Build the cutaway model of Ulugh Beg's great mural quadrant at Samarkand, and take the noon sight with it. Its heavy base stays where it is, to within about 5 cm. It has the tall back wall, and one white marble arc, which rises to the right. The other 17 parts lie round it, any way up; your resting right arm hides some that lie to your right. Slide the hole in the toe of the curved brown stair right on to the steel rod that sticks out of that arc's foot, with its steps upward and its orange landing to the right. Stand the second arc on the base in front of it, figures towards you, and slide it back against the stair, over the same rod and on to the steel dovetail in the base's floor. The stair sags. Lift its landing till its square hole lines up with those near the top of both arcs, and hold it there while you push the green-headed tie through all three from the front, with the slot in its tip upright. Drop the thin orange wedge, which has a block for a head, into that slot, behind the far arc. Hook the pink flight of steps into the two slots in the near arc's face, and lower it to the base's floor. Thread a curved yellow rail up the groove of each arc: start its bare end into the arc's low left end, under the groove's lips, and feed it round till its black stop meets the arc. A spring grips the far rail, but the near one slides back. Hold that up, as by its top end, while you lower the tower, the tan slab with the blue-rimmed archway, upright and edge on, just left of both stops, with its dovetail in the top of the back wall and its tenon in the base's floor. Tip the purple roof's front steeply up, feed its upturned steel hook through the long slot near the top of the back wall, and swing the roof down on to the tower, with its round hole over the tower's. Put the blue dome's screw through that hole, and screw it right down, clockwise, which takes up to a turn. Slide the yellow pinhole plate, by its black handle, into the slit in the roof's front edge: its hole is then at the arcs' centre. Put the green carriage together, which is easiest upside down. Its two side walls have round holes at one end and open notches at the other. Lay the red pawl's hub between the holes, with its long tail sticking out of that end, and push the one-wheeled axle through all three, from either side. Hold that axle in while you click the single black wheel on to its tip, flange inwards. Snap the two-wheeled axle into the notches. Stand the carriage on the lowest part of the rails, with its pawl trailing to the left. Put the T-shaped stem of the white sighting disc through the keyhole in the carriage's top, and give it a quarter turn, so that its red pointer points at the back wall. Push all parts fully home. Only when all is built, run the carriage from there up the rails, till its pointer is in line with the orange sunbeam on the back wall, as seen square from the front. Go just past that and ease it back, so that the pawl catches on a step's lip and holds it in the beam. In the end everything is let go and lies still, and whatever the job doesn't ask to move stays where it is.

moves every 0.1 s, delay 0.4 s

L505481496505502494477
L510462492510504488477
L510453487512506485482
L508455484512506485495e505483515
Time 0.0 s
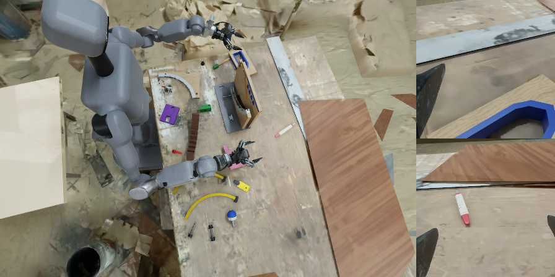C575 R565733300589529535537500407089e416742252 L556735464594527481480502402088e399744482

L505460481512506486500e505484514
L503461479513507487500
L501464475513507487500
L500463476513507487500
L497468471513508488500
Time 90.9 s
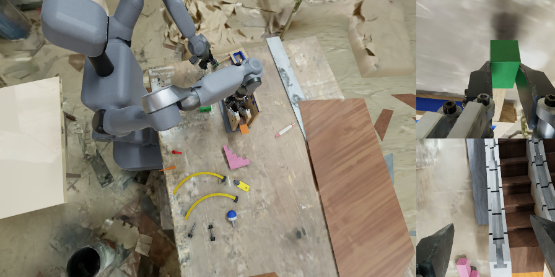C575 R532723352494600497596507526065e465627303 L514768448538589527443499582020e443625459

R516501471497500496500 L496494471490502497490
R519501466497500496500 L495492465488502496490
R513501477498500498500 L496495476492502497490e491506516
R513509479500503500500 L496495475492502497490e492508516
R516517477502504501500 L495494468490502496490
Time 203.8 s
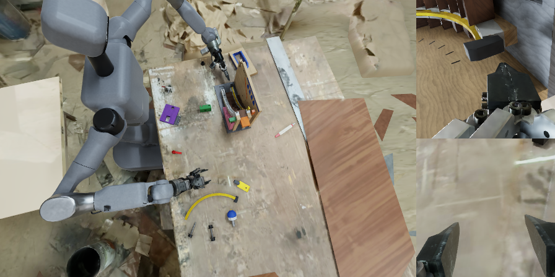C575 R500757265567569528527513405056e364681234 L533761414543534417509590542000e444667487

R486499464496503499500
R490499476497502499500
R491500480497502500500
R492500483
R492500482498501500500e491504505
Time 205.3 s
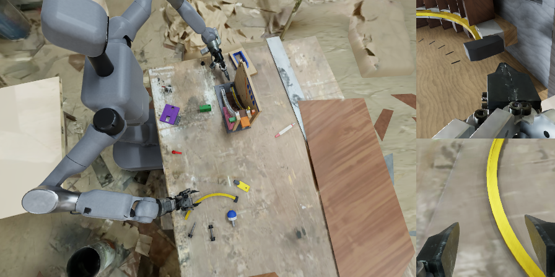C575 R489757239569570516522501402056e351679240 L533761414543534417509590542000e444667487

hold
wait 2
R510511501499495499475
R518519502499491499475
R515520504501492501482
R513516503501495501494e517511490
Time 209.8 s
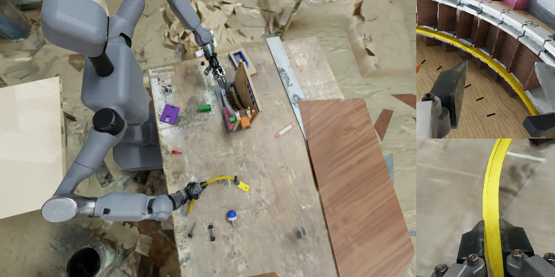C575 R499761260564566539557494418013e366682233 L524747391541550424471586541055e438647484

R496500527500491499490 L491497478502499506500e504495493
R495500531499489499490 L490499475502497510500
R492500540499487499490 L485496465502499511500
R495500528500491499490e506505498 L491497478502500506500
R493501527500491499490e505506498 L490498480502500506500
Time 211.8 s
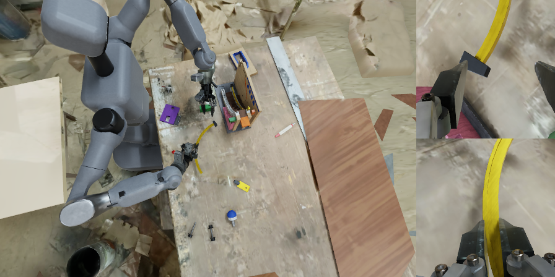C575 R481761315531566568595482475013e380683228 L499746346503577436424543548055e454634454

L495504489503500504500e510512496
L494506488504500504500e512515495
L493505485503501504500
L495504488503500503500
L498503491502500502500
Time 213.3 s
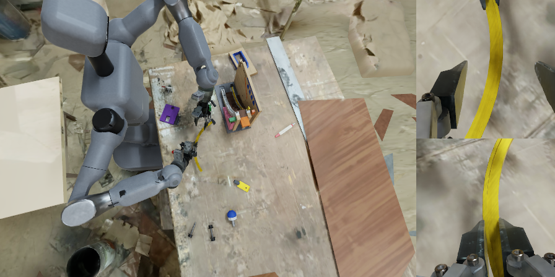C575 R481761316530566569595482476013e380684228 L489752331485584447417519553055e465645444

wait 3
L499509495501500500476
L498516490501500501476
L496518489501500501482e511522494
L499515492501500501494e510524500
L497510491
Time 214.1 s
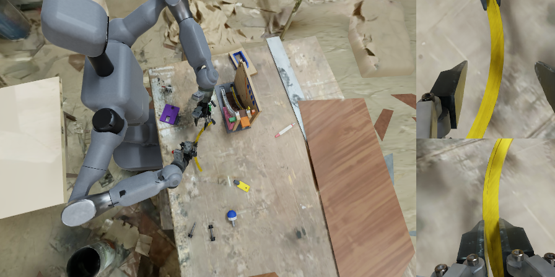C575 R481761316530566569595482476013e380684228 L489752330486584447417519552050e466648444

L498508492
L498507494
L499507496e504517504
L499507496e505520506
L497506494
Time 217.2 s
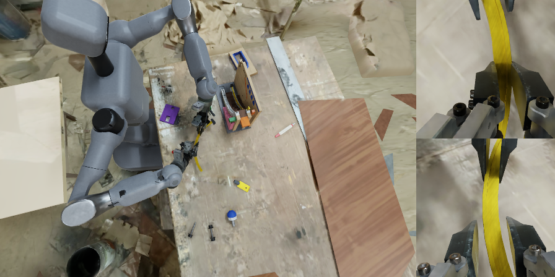C575 R481761316531566569595481476026e379685229 L487763323484584448417517553013e472663443

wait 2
R497493493
R493485485
R499472491501499495500
R506464502501497491500 Le501510506
R505474506501497494500 Le501513507
R509479514501496493500
R513479522501495491500
R515476529501494489500
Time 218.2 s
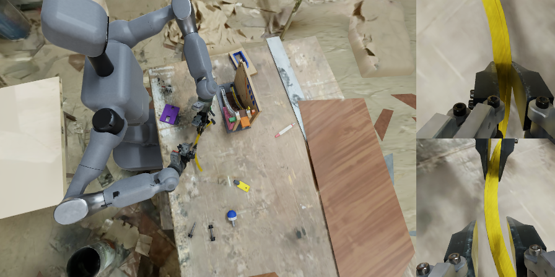C575 R479753313532564570595478477026e374685230 L487763324485584449417517553013e472664443

R510483521501496492500 Le500508505
R511483521501495492500 L503495514503502496490e496499511
R514481524501494490500 L505489527506503492490
R516478528501493489500 L506484532507504491490
R515481527501493490500 L505484532508505491490
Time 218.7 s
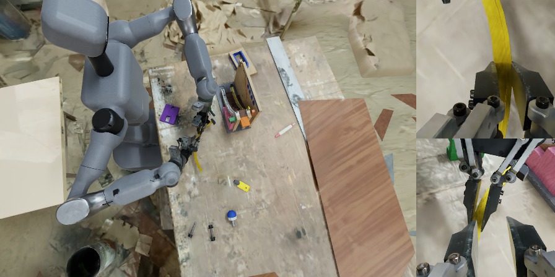C575 R484744321535558573592465483026e378686229 L487763324484584449417517553013e471665445

R515482526500493491500e528501496 L506485533508505490490e488481516
R516484525500494491500 L507483533507506490490e487483517
R512489515501496494500 L502489518504503495490
R511492517500495495500 L503487518504503494490
R515491522500494494500 L505485526506505492490
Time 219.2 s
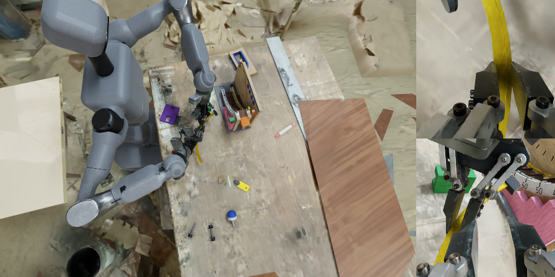C575 R491736333536552578587451493026e388686227 L491757339495592460424522561013e467658451

R517489529500491493500 L508480532507506490490
R511494517500495496500 L504488519504503494490e491491510
R512497519499494497500 L503489518504503494490e491493511
R515497526499492496500 L505486523505504493490
R519496534499489495500 L508480528506505491490
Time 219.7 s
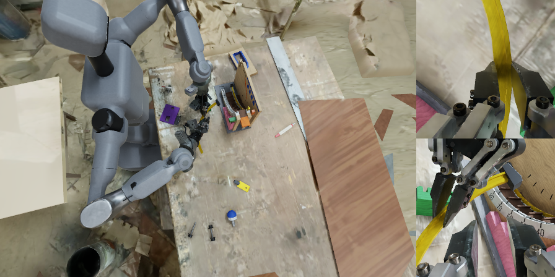C575 R497731343533547582581441501026e403683227 L494749351505595469432526569013e462650457

R513499522499493497500 L505487519504504494490
R512502522498493498500 L504488519504504494490
R514503528497491498500 L506486525506504492490
R517503535496489497500 L509482529506504490490
R512501525497492498500 L505488519504504494490
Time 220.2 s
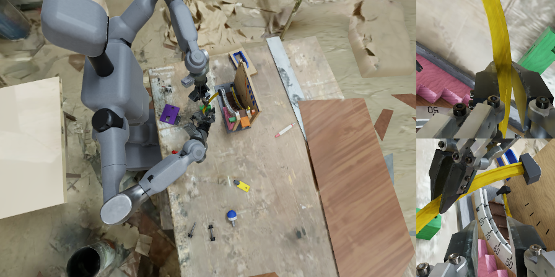C575 R504729355525546585576436512026e422678230 L497742362515596476440528575013e455644463

R512505524496492499500 L505488521505503494490
R514508528495490499500 L508485526507504492490
R516509534494489498500e549482536 L509482530507504490490e481494516
R512506523496493499500e532486526 L505489519504503494490e488499512
R514509520494493499500 L503489519504503494490
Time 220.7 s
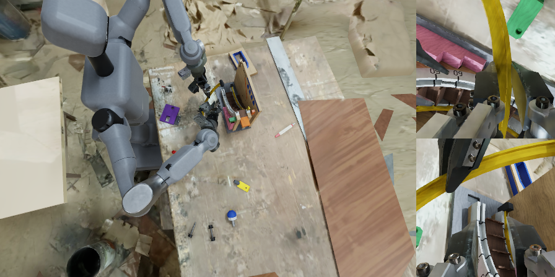C575 R510731367514550585572435526026e441673239 L501736373526595483448528581013e447638468

R518513522492491500500 L508484526506504492490
R520514529492489500500 L509482532508503491490
R515508519495494500500 L505490520505502494490
R519509514495496500500 L504491519505502494490
R525514514493494501500 L507489526507503493490
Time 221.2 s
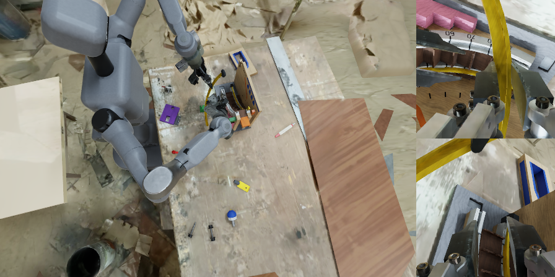C575 R516736379500559581565438545026e458668253 L505728386539592490458527587013e440636474

R530516518492493502500 L508485532508503491490e481502516
R523510513495496501500 L504491522505502494490e487504512
R512503506 L502492521505502495490
R503500502 L506489528508502493490
L507486534509501492490
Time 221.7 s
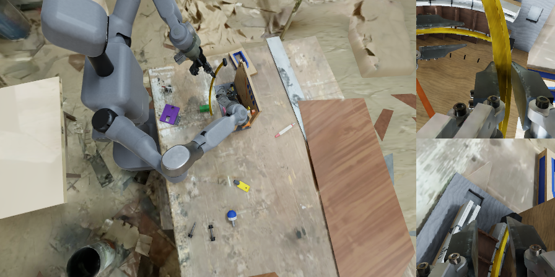C575 R526743387489568573560446559026e471666269 L510722399551586499465522591013e431634479

L502493521505501495490
L501493522506501495490e487507512
Re500507498 L502492530508502494490
Re500508497 L503490534509502493490
L501495522506501496490
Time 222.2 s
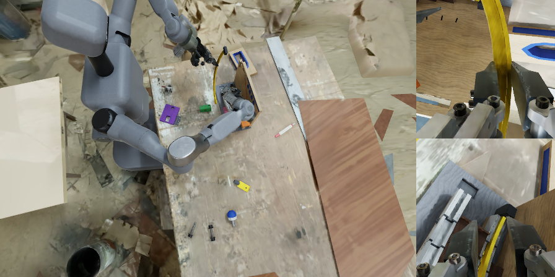C575 R529744388489569572559447561026e475667275 L513717412560580506469516594013e423636485

L498497519506501496490
R501500498 L499496523507501495490
R501500498 L497498524507501496490
L498498519506501497490
L498499515505501498490
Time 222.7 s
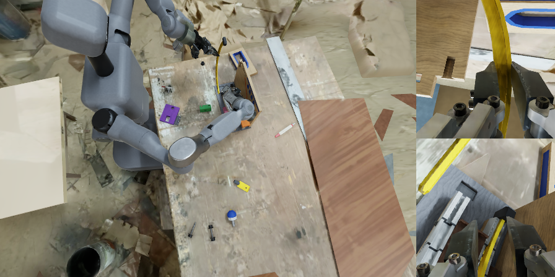C575 R529743389488569572559447561026e475669275 L515713425569571514473507596013e416639491

L499499510503501498490
Re500507498 L498503507503500498490
Re500508498 L498506505504500499490
L498508505504501499490
L499508505504501499490
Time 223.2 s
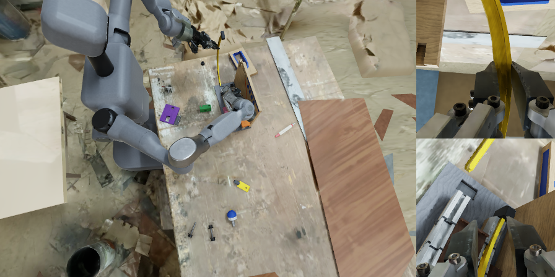C575 R529743388489569572559447561026e475669275 L515711434573565520474499597013e411642494

L498509505503501499490e500496498
L498508505503501499490
L498504503
L499502500
hold
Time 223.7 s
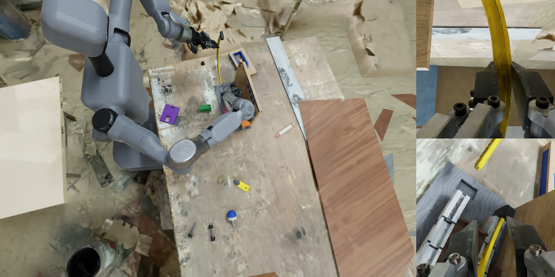C575 R529743388489569572559447561026e475671274 L515714436575562523475494597013e411643495

hold
L500505500498500499490
L501509500496500498490
L499513501495500499490
L499512500496500500490
L499509500497500500490
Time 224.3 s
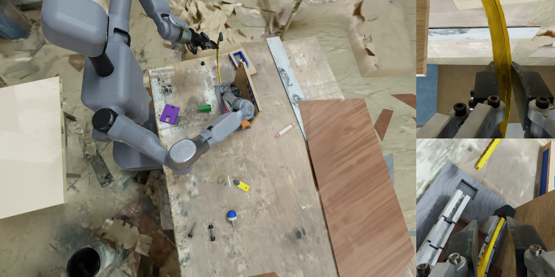C575 R529743388489569572559447561026e475671274 L515715437576560523476494597013e410643495

L500508500497500499490
L500509500496500499490
L499510500496500500490
L499506500
L499503500
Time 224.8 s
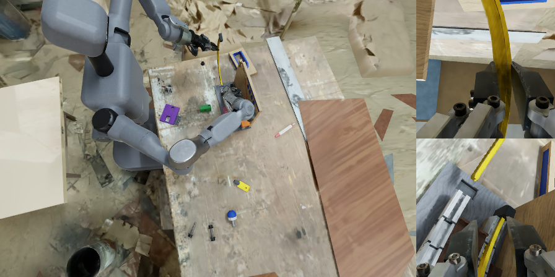C575 R529743388489569572559447561026e475671274 L515719437578560519476501597013e409647497

hold
hold
hold
hold
hold
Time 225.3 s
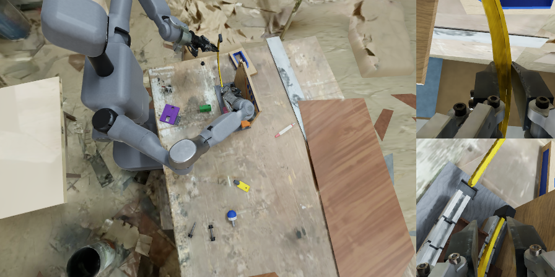C575 R529743388489569572559447561026e475671274 L515722437578561517476505597013e408649499

L500503499499500499490
L501506498498500499490
L500508498497500500490
L500504500
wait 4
L499501501499500500490
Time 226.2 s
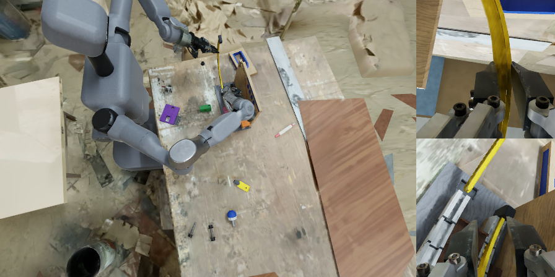C575 R529743388489569572559447561026e475671274 L515724437578560515475508597013e408651499

L499503501498500499490
L499504501
L499505500498499500490
L499504499497499500490
L500504499497500499490
L500505499497500499490
L500506500
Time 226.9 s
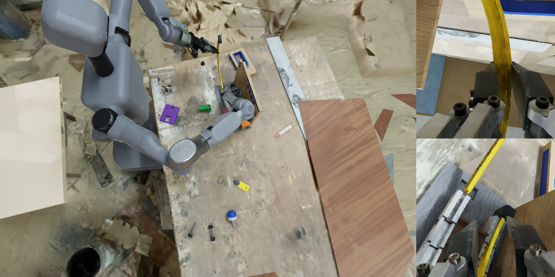C575 R529743388489569572559447561026e475671274 L515725437579560514475511596013e407653500

L500504499498500500490
L500504499497500500490
L500505500
L500505500498500499490
L500504500497500499490
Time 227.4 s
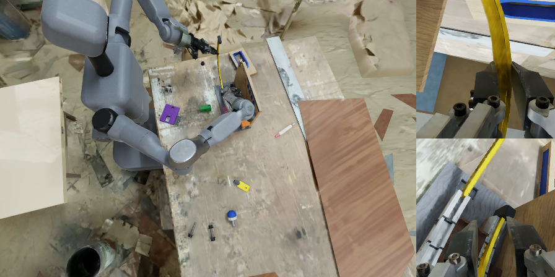C575 R529743388489569572559447561026e475671274 L515727436580559511476515596013e406655501

L500505500497499500490
L500504499498499500490
L501505499498500500490
L501503499
hold
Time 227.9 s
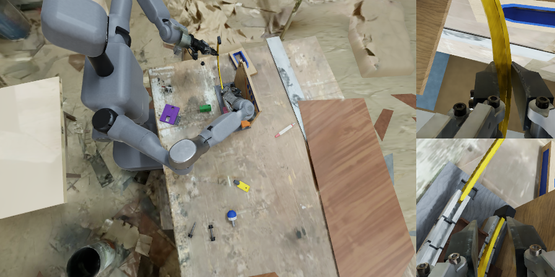C575 R529743388489569572559447561026e475671274 L515729436580559508476520595013e405657502

hold
hold
L500503500498500499490
L500506499496500499490
L499507499496499499490
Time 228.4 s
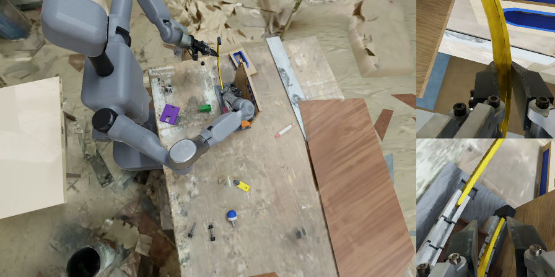C575 R529743388489569572559447561026e475671274 L515730435580559507476521595013e404658503

L500506498497500499490
L500507497496500499490
L500506499496500499490
L500506499497500499490
L500507498496500499490
L500507498496500500490
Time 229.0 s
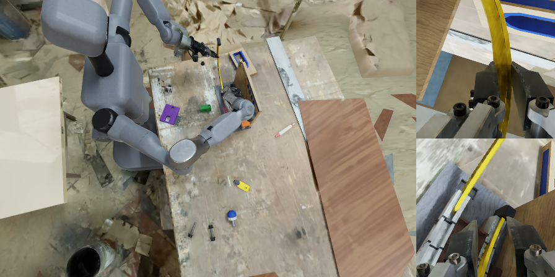C575 R529743388489569572559447561026e475671274 L515732434582558504476528593013e403661503

L501507498497499500490
L501506497496500499490
L500506497496500499490e498507502
L500506499496500499490
L501506497496500499490
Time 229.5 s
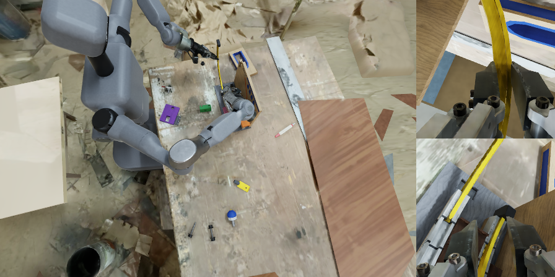C575 R529743388489569572559447561026e475671274 L516735433582557500476534591013e402664504

L501506498497500499490
L501506497497500499490
L501506497496500499490
L501506498496500499490
L501506498496500499490
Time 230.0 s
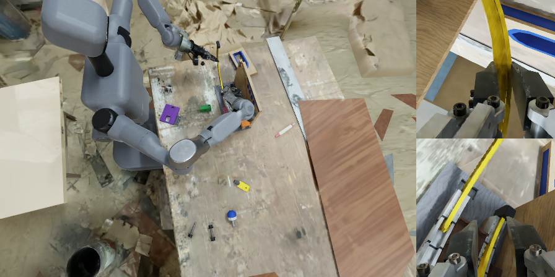C575 R529743388489569572559447561026e475671274 L516738432583555496477540589013e402666505

L501506498496499499490
L501505498497499499490
L501505497497500499490
L501506496496500499490
L501506497496500500490
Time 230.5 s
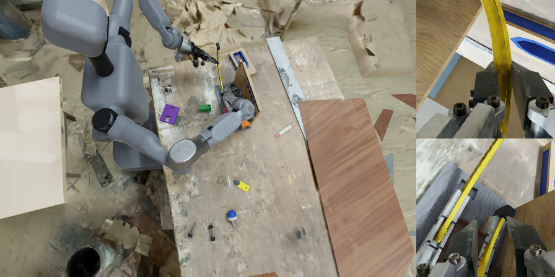C575 R529743388489569572559447561026e475671274 L516741430584553493478547586013e402668505

L501506497496500500490e499509502
L501506497496500499490e499510502
L501505497497500499490
L501505497497500499490
L501506496496500499490
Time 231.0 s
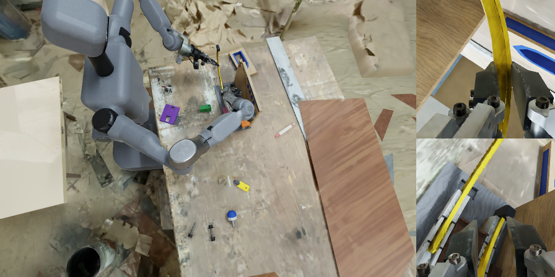C575 R529743388489569572559447561026e475671274 L517744428585552489478552582013e403669505

L501506496496500499490
L501505496496500499490
L501505496496500499490
L501505497497500500490e500509501
L501505496497500500490e500510501
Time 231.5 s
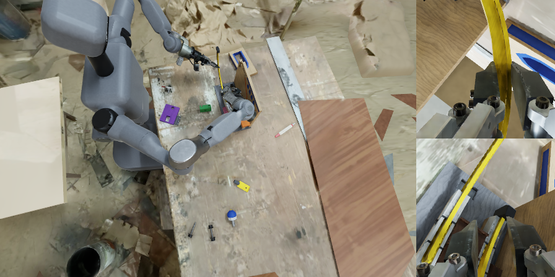C575 R529743388489569572559447561026e475671274 L517746426586549486480558579013e404672506

L501505495496500499490
L501505496496500499490
L501505496496500499490
L502505495496500499490
L501505495497500499490
